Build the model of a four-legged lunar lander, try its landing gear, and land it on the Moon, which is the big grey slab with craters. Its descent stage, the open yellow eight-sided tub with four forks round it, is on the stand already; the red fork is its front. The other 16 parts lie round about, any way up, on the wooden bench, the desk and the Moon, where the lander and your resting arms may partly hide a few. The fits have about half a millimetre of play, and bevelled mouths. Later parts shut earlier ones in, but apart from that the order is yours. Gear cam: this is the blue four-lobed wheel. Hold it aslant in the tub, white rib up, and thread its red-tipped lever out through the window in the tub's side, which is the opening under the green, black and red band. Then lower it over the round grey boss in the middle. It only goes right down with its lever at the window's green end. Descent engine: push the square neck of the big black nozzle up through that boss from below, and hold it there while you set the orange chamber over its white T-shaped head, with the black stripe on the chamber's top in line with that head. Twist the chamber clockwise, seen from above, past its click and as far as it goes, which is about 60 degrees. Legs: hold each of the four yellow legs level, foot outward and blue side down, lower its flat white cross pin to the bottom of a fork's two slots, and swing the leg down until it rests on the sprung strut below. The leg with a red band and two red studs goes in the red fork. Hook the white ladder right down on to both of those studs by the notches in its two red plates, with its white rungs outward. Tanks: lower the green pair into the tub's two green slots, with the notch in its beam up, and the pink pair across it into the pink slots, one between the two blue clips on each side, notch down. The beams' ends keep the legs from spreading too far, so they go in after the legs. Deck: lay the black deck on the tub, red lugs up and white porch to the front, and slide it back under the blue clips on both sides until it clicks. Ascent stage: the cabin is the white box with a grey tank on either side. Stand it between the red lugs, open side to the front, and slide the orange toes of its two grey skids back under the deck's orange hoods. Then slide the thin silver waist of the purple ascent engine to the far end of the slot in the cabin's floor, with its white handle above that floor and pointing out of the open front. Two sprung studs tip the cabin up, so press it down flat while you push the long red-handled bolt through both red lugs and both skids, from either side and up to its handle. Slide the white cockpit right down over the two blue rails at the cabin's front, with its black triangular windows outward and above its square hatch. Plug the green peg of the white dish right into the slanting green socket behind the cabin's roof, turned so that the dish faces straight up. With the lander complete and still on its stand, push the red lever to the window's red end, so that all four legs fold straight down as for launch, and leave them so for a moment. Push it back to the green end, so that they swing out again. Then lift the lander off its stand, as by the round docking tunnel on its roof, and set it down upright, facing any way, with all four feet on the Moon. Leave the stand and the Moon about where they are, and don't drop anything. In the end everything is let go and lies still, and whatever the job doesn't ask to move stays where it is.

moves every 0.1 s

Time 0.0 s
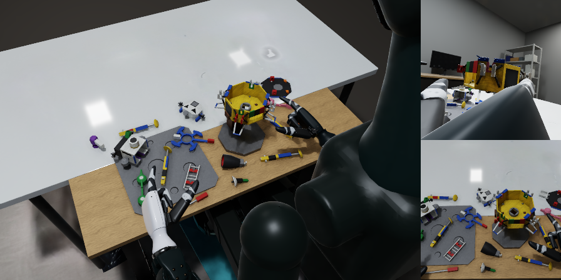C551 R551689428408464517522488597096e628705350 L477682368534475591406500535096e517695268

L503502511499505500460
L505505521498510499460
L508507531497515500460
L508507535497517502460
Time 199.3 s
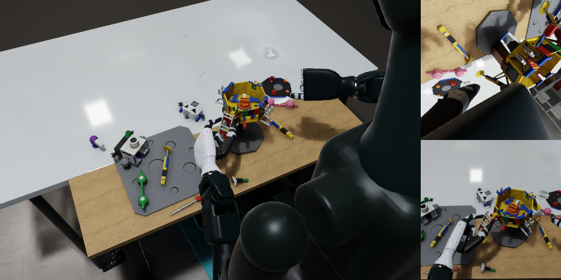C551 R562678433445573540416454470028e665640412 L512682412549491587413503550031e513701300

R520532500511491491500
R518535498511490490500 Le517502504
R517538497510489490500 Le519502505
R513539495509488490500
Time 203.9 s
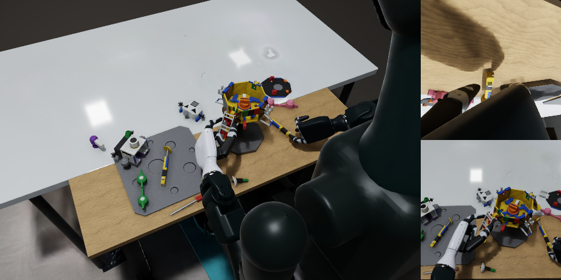C551 R570719433451575545428494431028e661652410 L512683413549489587413503550031e528702304

L502502503
L502503503
L502502503
L502501503
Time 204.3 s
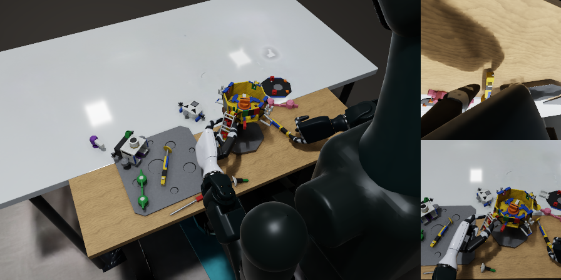C551 R570719433451575545428494431028e661652410 L513685414549490587413503549031e528702304

L502501503
L502500503
L502500503
L500500500
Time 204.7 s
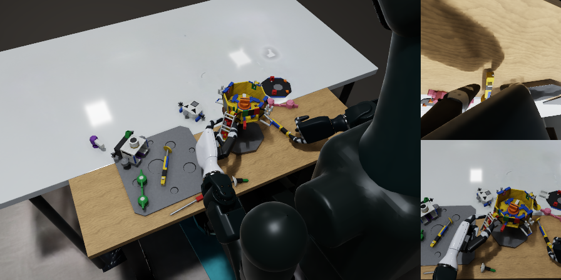C551 R570719433451575545428494431028e661652410 L513685414549489587413503549031e528702304

hold
L500500499
hold
L501502499
L502504499499500499490
L500504498
L498505497
L498505498
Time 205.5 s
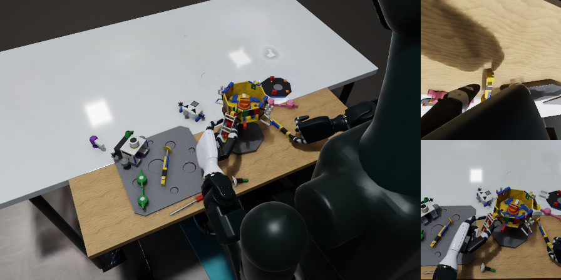C551 R570719433451575545428494431028e661652410 L513685413549489586413503550031e528702304

L499505498
L499505498
L499505498
L499504499e494501495
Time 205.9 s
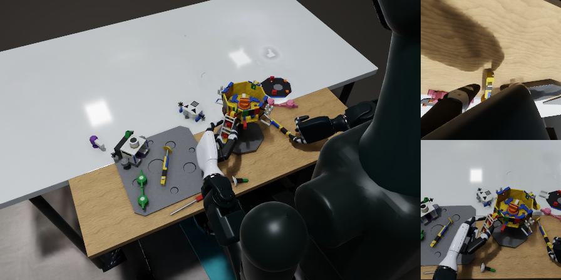C551 R570719433451575545428494431028e661652410 L513686413549488586413504550031e528702303

L499503499e494500496
L499503499
L500503499
L500502499
hold
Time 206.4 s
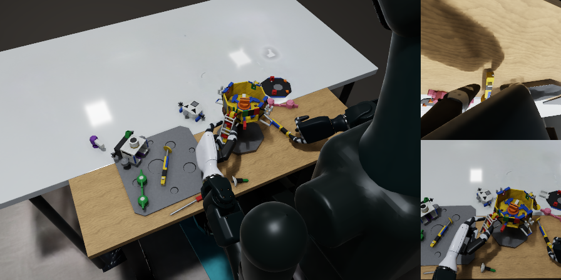C551 R570719433451575545428494431028e661652410 L513687413549489586413504550031e527702302

L500500500
hold
hold
hold
L500499501500500500527
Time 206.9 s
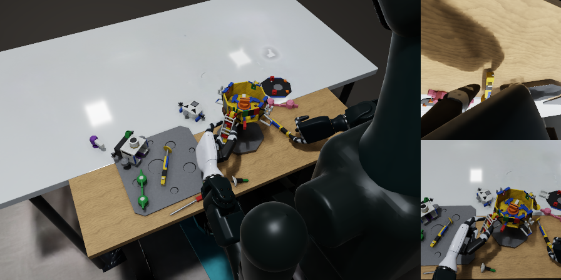C551 R570719433451575545428494431028e661652410 L513686413549489587413504550031e527702302

L500497502501500500527
L501497501501500500521
L501497501501500501506
L501498501
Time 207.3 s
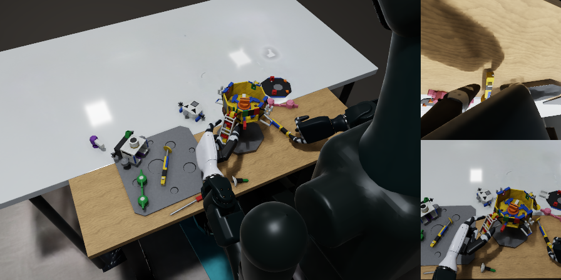C551 R570719433451575545428494431028e661652410 L513687413549489587413504549046e527702302

L500498501
L498498498
L496499494
L494500490
L492502488
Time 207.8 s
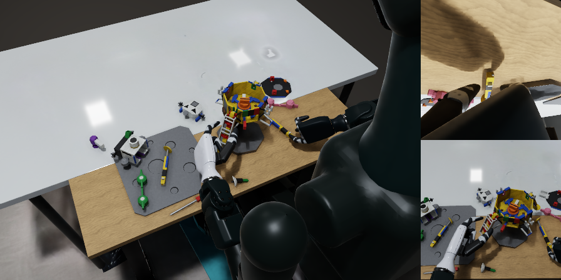C551 R570719433451575545428494431028e661652410 L511687411548489587413503549046e526702301

L494501491
L496501492
L497500492
L497500492
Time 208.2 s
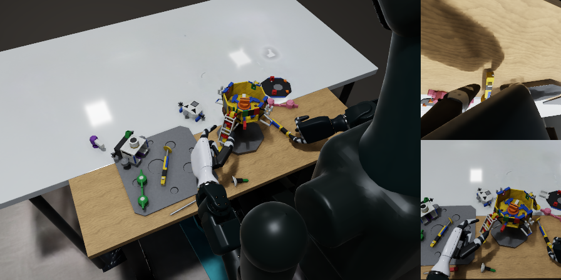C551 R570719433451575545428494431028e661652410 L509687408548489587413503549046e525702298

L497500493
L497500493
L497500493
L498500495
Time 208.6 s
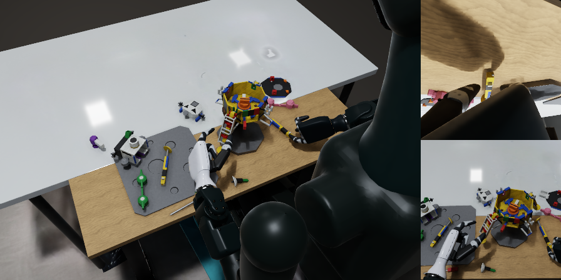C551 R570719433451575545428494431028e661652410 L507688405548489587413503549046e524702296

L500499498
L501499499
L502499499
L501499500
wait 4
R498502502501499500500
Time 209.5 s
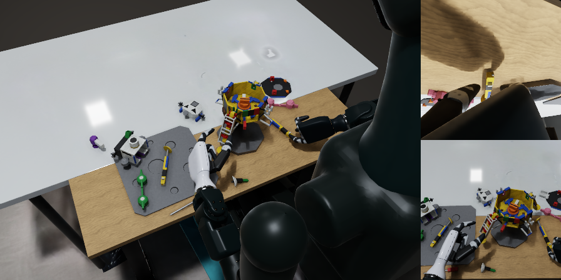C551 R570719433451575545428494431028e661652410 L508688405549489587413503549046e524702295

R495505505
R494507507
R493508505
R495505502
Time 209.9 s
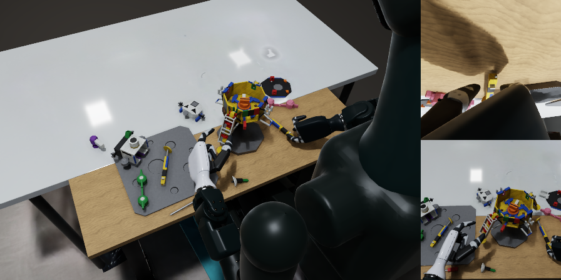C551 R568721435451574545428495431028e659654411 L508688405549489587413503549046e524702295

R496505501
R496505502
R496507504
R495507503
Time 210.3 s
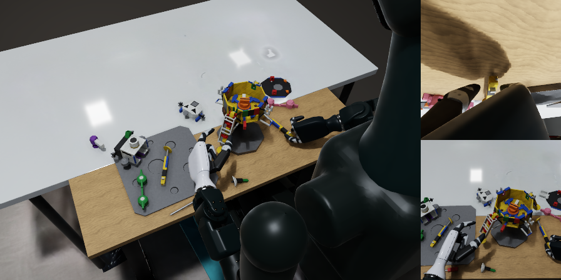C551 R567723437451574545428495431028e657656411 L508688405549489587413503549046e524702295

R495506502
R496503500
R498501500
hold
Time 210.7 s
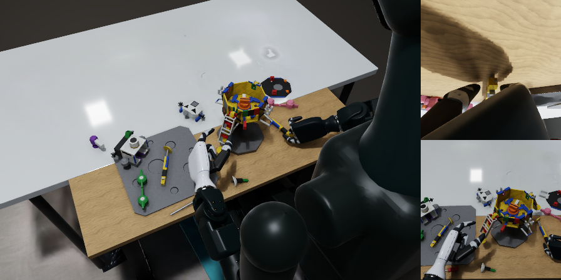C551 R566724437451574545428495431028e656657412 L508688405549489587413503549046e524702295

hold
R500501500500500500475
R499501499500500500475
R499501499500500500495
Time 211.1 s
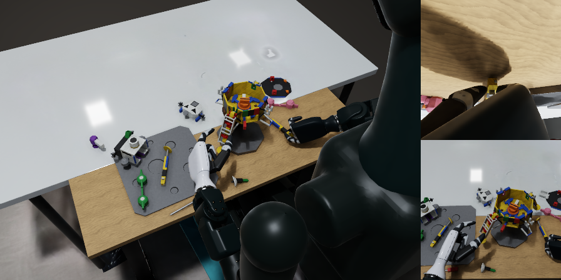C551 R566724437451574545428495431011e656657412 L508688405549489587413503549046e524702295

R500500499500500500495
R500500499500500499495
hold
hold
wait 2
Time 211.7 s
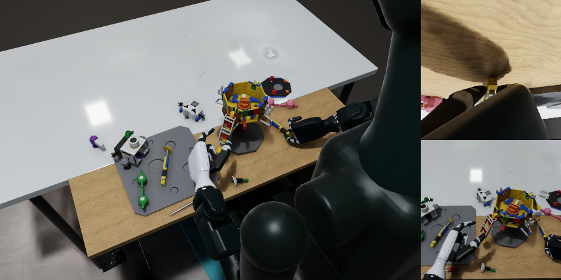C551 R566724437451574545428495431011e656657412 L508688405549489587413503549046e524702296

hold
hold
R499490496 L495489501502505504477
R498480491500501500495 L490478503504510509477
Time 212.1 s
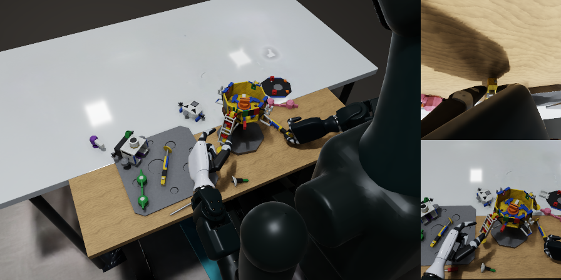C551 R565722435451575545428495431011e657655412 L507686405553489584416501554035e520701296

R505467487502501501495 L481470503505511514489
R514460487505501502495 L480467503506512516500
R519452491507502502495 L482466504506511517500
R520447494509503502495 L484466504506511518500
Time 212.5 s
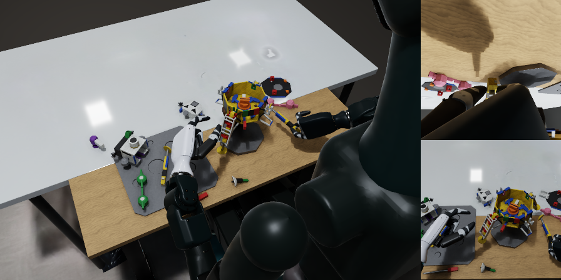C551 R568706430450570551427497432011e663648411 L502674406568495573427481566028e502699300

R510451496509503502495 L488471505505510515500
R501457499509503502495 L491476505504508514500
R494463499508502502495 L494480505504506512500
R488464499508501503495e491484511 L496481505504507512500
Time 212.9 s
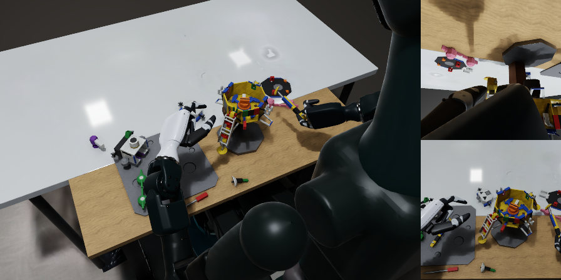C551 R569691429451563561424503435011e666641411 L499665407576503565440465572028e488694305

R484464501508502503495e486484515 L497483505503507511500
R479460503509501504495 L497483505503506512500
R474459504510500504495 L498483505504506512500
R473464502509500503495 L498485505504507512500
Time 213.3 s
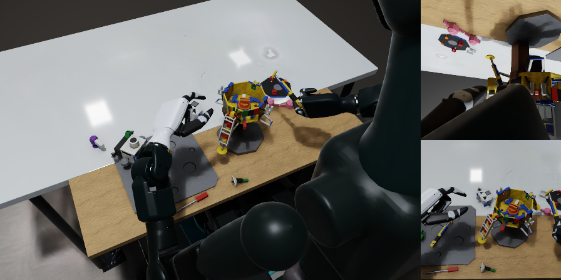C551 R563678431453554570421509439011e660636416 L498659408580512559452454575028e479689310

R472464501509500503495e468484521 L497485506503506512500
R470465501510499503495e464480522 L497485506503505512500
R466462503512498504495 L498485506504505513500
R465461504512499504495 L498486506504506513500
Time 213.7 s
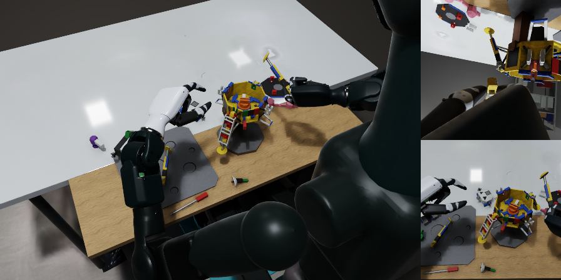C551 R554667434454543577419516443011e648631423 L497654410582522553466444575028e472683315

R466469502509499503495e459480517 L498486507503505513500e476477511
R464470503509499503495e456476516 L498486508503504513500e476475510
R463467505511499503495 L498486507504504513500
R473475502508498503495 L498490505503503508500
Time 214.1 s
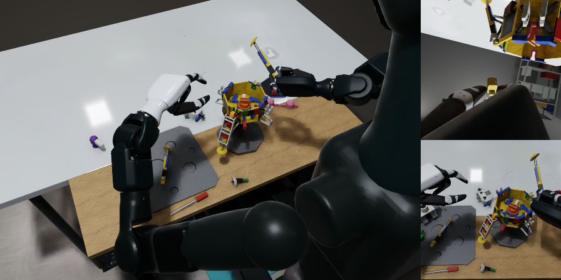C551 R545658436454533582418520446011e636626428 L497650412581532549480437575028e465676319

R473484501506498502495e469481506 L499491505502502508500
R470484505507500501495e462477506 L501490506502503511500
R462475507509500502495 L501487507503504513500e482474510
R457474505509499503495 L501485508504504514500e480471511
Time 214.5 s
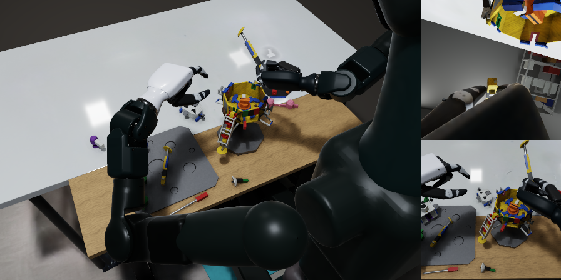C551 R534652439454524585418525449011e622619430 L498646414578542546493432573028e460669323

R459483505508500502495 L500486508505503515500
R464488504506500502495e459480498 L501486508504503513500
R464490502505499502495e458476496 L502485509505504515500e483467510
R460484503507498502495 L501485510505504518500e475450505
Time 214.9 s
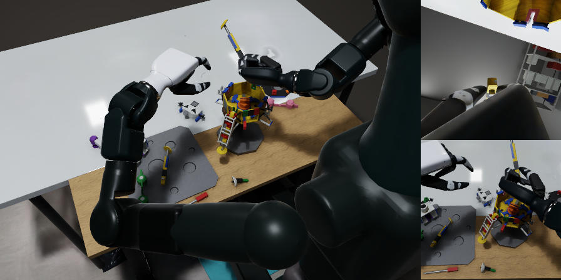C551 R522648442455517588417528452011e609614430 L499642417571553545510428569028e454658327

R463481501507499503495 L499483508506503521500
R470489499505499502495e469485493 L498483507506503521500
R482495497e478484494 L498484507506503520500
R490494497 L495486507506501521500
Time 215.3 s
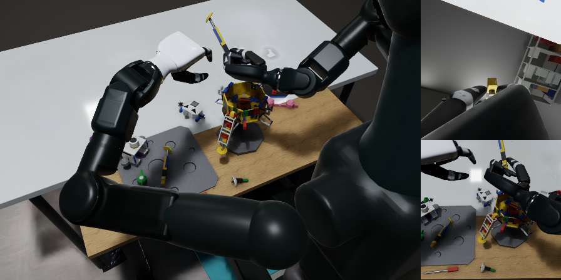C551 R513646443455511588417530453011e599610428 L499638419559566546528429564028e447640328

R495494497 L495486506507501521500
R499498500 L497487505506502520500e495461503
L497489505506501520500
Re495491497 L498488506507501520500
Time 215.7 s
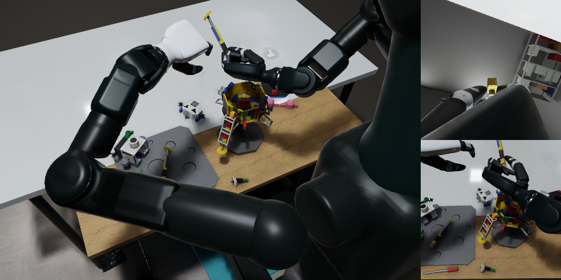C551 R512644442454510588417529453011e598609427 L497634422538576553550435558028e445626329

Re494490497 L501489507506501520500e501471506
R498496499 L501491508506500520500e501469507
R498497499 L503488510508499520500
L505487511508499519500
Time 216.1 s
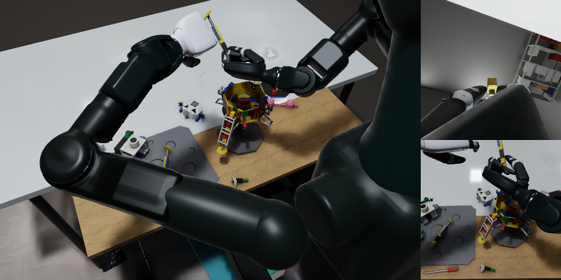C551 R512644442454510588417529453011e598607427 L496631425516579560565447553028e446617332

R501502500 L508487512508499518500
R500501500 L510488513508499518500e508473514
L511488515509498517500e509471515
L510488515509498518500
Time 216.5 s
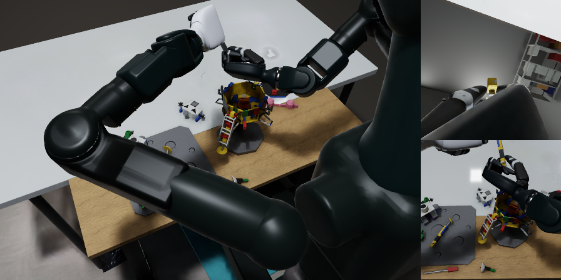C551 R512644442454510588417529453011e597606427 L498628430494573568575458551028e449609338

L513490516509498518500
L517494517509497517500
Re498495498 L522498517509497517500e519488529
Re497495498 L526501516509498516500e522490531
